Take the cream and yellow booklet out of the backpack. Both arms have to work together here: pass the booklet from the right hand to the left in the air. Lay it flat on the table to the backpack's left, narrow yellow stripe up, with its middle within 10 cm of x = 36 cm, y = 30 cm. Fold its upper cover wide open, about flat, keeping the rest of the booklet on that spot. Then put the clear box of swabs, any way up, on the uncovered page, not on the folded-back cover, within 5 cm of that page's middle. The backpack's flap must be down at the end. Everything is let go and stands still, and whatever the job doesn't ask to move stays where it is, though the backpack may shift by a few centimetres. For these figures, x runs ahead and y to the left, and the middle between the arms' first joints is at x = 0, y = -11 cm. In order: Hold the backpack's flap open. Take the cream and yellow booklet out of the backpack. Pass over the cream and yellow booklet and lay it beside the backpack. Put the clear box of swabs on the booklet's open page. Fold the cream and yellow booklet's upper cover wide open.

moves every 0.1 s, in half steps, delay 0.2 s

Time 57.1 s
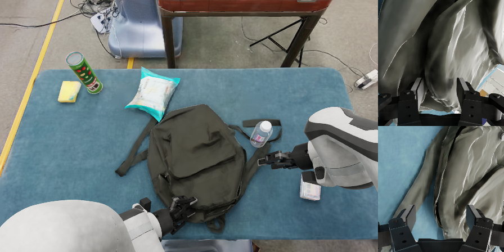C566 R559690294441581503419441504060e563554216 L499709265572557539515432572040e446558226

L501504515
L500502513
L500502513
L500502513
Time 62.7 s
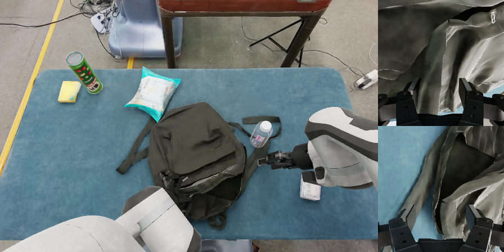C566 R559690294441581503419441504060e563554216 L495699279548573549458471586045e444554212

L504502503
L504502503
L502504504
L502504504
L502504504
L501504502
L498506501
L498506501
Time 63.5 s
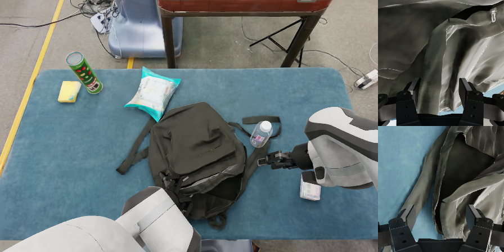C566 R559690294441581503419441504060e563554216 L495699279549572549457471586045e444554212

L498506501500500500460
L498506501500500500460
L498506501500500500460
L498506501498500501473
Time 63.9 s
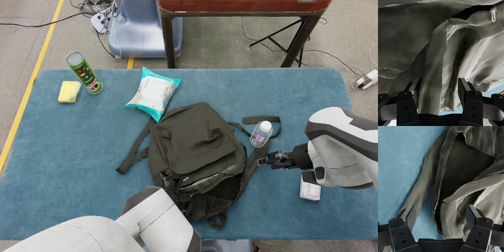C566 R559690294441581503419441504060e563554216 L495699279549572549457470586035e444554212

L498506501498500501486
L498504501498500501487
L498504501498500501487
hold
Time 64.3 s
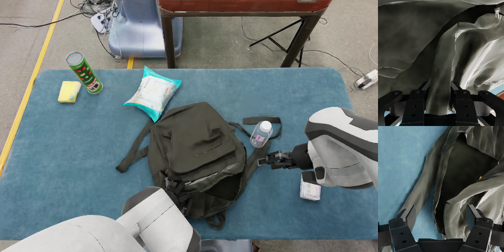C566 R559690294441581503419441504060e563554216 L495699279549572549457471585013e444554213

hold
hold
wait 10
L499474507492502497490
L497452512483502492490
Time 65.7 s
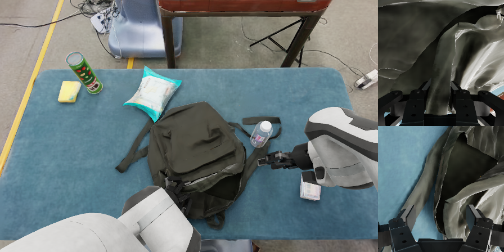C566 R559690294441581503419441504060e563554216 L495700280549572549457471585013e445554213

L494430520477502489490
L492412526477500489490
L492402526478500486490
L493400523477500484490
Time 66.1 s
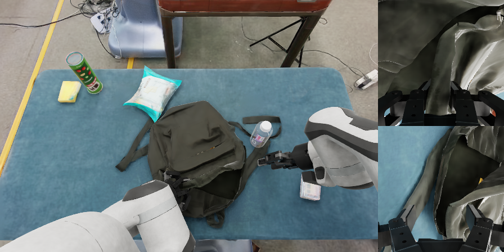C566 R559690294441581503419441504060e563554216 L494696283552575540456483588013e444554211

L490406522476502482490
L491416518473502480490
L489428514467504476490
L491436513462506476490
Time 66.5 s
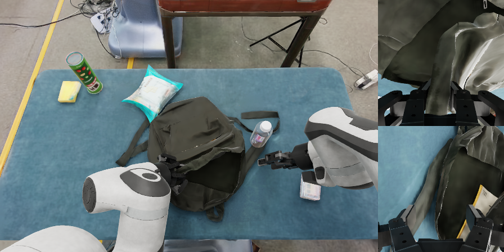C566 R559690294441581503419441504060e563554216 L492684291556577530455498589013e440552204

L492444517459506475490
L497448521458508476490
L504460514464508479490
L513476505471508485490
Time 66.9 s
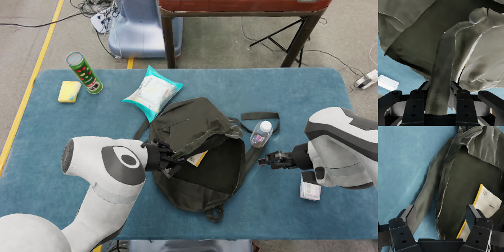C566 R559690294441581503419441504060e563554216 L488676298564575517455519588013e436552203

L519490498475508490490
L523496492478510490490
L522494490478510490490
L519490493480510490490
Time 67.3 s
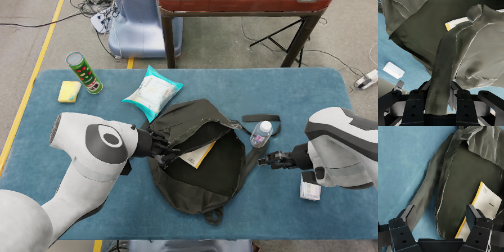C566 R559690294441581503419441504060e563554216 L485672303569572508457532584013e435552207

L520490491483510492490
L522492485489510494490
L524494480491510495490
L526494475494510496490
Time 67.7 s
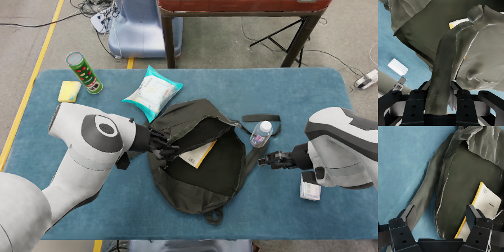C566 R559690294441581503419441504060e563554216 L485671305571570503458539582013e435553211

L525494473494510496490
L523492474494508496490
L521492479496508497490
L519494484499506498490
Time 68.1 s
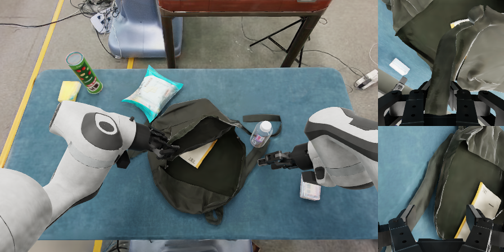C566 R559690294441581503419441504060e563554216 L485671304572570500459541582013e435553212

L515494491
L508494494
L503494496
L499494498
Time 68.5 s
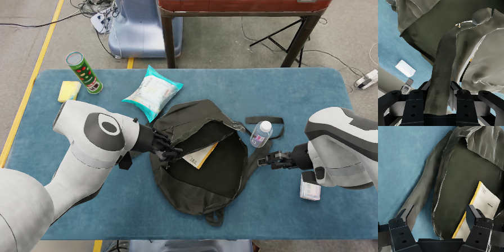C566 R559690294441581503419441504060e563554216 L488671302572569497462543582013e435553212

L497496499
L497496499
L497496499
L497496499
L497496499
L497496499
L497496499
L497496499
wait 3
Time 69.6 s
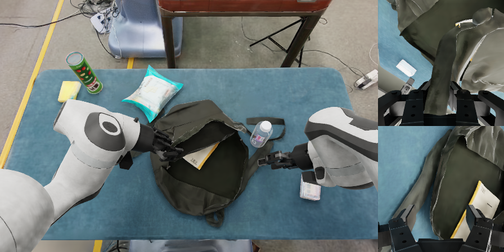C566 R559690294441581503419441504060e563554216 L488670302572569497463542583013e435553212

L498502496
L498502496
L495494504
L492484515
L489474523
L488468530
L488464536
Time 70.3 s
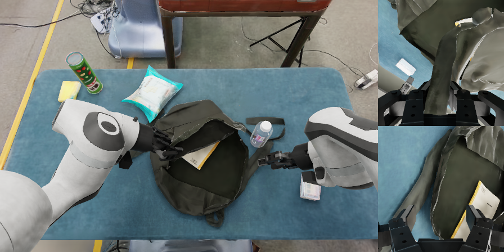C566 R559690294441581503419441504060e563554216 L488669303572569498462542582013e435553211

L489464538
L491462542
L493462545
L490462549
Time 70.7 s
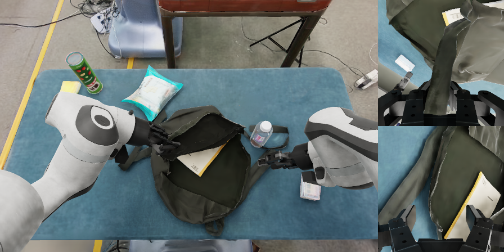C566 R559690294441581503419441504060e563554216 L486665306573569498462542582013e434553211

L489462552
L489464552
L490466553
L494478545
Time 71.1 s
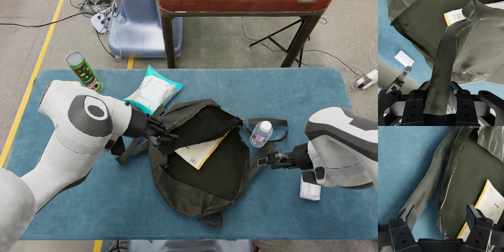C566 R559690294441581503419441504060e563554216 L484660310573569499462542582013e434553211

L496490535
L499500527
L500506524
L499506522
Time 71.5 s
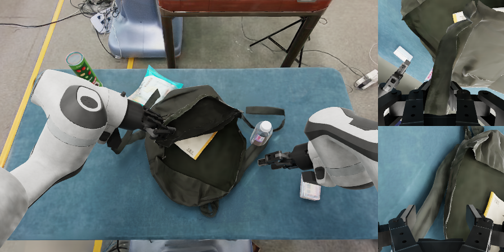C566 R559690294441581503419441504060e563554216 L483656313573568499461542582013e433553211

L500506524
L502504523
L500504520
L501502513
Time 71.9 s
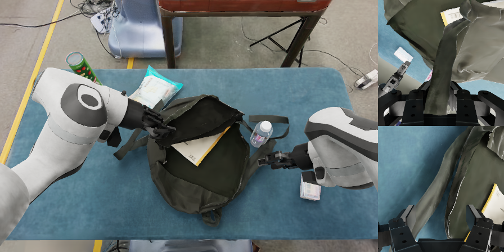C566 R559690294441581503419441504060e563554216 L483656314573569498462542582013e434553212

L500500504
hold
L499496494
L501496493
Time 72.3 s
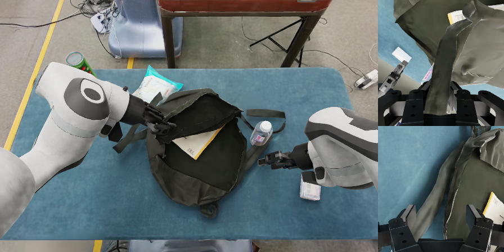C566 R559690294441581503419441504060e563554216 L483657317572569497462542582013e434554215

L501496493
L501496493
L499496494
L499496494
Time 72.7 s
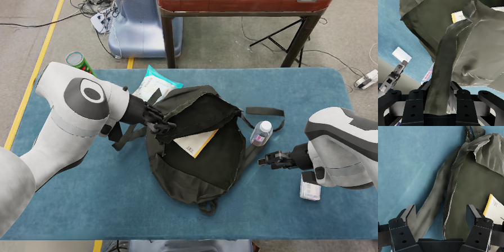C566 R559690294441581503419441504060e563554216 L483657317572569497463543582013e434554215

L499496494
L499496494
L499496494
L499496494
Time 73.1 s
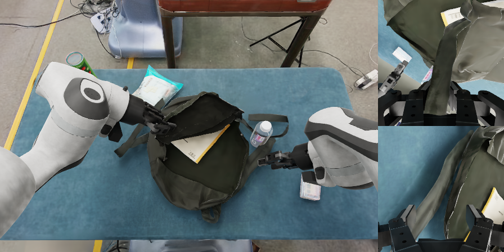C566 R559690294441581503419441504060e563554216 L483657317572569497463543582013e434554215

L499498494
L500500496
hold
hold
